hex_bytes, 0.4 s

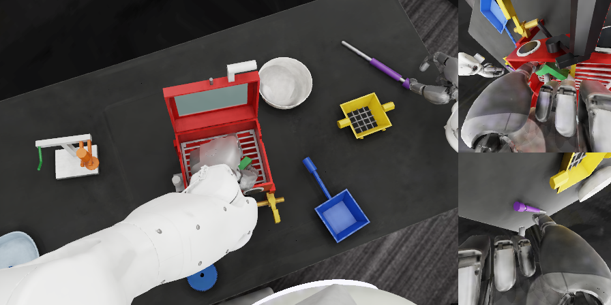R 424 905 476, -40 82 40, -66 5 -75, 30, tips -51 -75 198, -46 -110 198, -24 -75 100, -4 -78 94, 14 -85 84. L 30 826 249, 34 93 11, -58 12 81, 21, tips -44 82 196, -45 113 196, -22 76 100, -2 78 94, 15 87 84. Camera 964, 0 95 31, 100 0 0

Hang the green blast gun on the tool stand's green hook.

800800800800800800AA08008008008008008008008008008008008008008008007DF80180D7BC792791FFF82383A7E08167C47E7800800800800800800800800800
